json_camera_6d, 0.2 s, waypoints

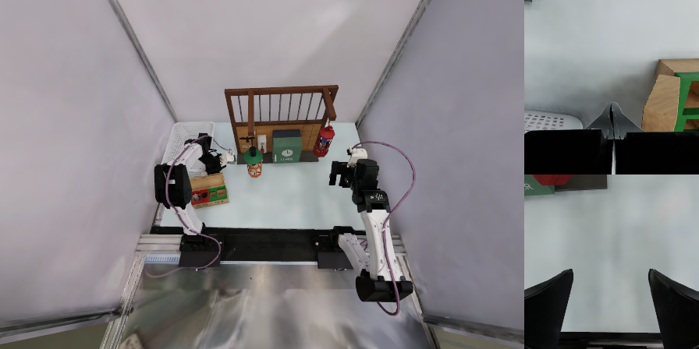R 333 3 826, 2 -42 91, 100 0 -3, 81. L -229 -5 1025, 41 41 82, 19 83 -52, 0. Camera 961, -2 -50 -86
{"right": {"position": [0.333, 0.003, 0.826], "rotation": [-0.009, -0.906, -0.424, 1.000, 0.002, -0.025], "gripper": 0.081}, "left": {"position": [-0.229, -0.005, 1.025], "rotation": [0.893, -0.368, -0.258, 0.195, 0.834, -0.516], "gripper": 0.000}}

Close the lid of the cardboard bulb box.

{"right": {"position": [0.333, 0.003, 0.825], "rotation": [-0.010, -0.902, -0.431, 1.000, 0.000, -0.022], "gripper": 0.081}, "left": {"position": [-0.219, -0.005, 0.987], "rotation": [0.884, -0.379, -0.274, 0.210, 0.846, -0.491], "gripper": 0.000}}
